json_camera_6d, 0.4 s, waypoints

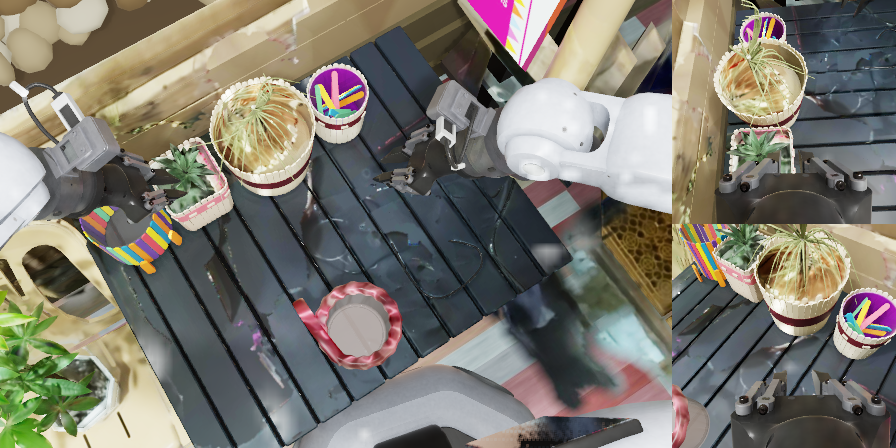R 66 -77 924, -51 6 86, 39 -88 29, 29. L -214 -49 885, 39 -3 92, 51 84 -19, 20. Camera 1036, 0 -28 -96
{"right": {"position": [0.066, -0.077, 0.924], "rotation": [-0.766, -0.480, -0.428, 0.386, -0.876, 0.291], "gripper": 0.029}, "left": {"position": [-0.214, -0.049, 0.885], "rotation": [0.764, -0.547, -0.342, 0.514, 0.837, -0.190], "gripper": 0.020}}

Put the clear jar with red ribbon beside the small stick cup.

{"right": {"position": [0.072, 0.088, 0.895], "rotation": [-0.826, -0.419, -0.377, 0.310, -0.897, 0.315], "gripper": 0.030}, "left": {"position": [-0.214, -0.049, 0.885], "rotation": [0.764, -0.547, -0.342, 0.513, 0.837, -0.190], "gripper": 0.021}}
